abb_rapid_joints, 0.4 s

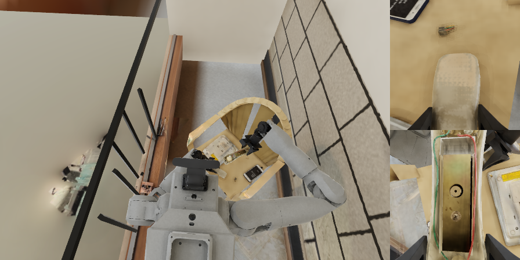R joints -75 -77 79 112 -23 -6 91, 427 -296 370, -31 36 -88, 86 49 -11, 50. L joints 8 10 -36 -95 -27 1 80, 387 -145 106, -27 -74 -61, -87 46 -18, 40. Camera -141 -17 1523, 52 3 -86, 7 -100 0
T_ROB_R: MoveAbsJ [-74.5,-76.8,79.1,111.8,-22.9,-5.7,90.6], vmax, fine, tool0;
T_ROB_R: g_MoveTo 50.1;
T_ROB_L: MoveAbsJ [8.4,10.4,-35.7,-94.7,-26.7,0.8,80.4], vmax, fine, tool0;
T_ROB_L: g_MoveTo 39.8;

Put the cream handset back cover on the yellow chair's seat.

T_ROB_R: g_MoveTo 37.6;
T_ROB_L: MoveAbsJ [8.5,10.6,-36.3,-92.1,-26.7,-1.2,78.6], vmax, fine, tool0;
T_ROB_L: g_MoveTo 30.3;
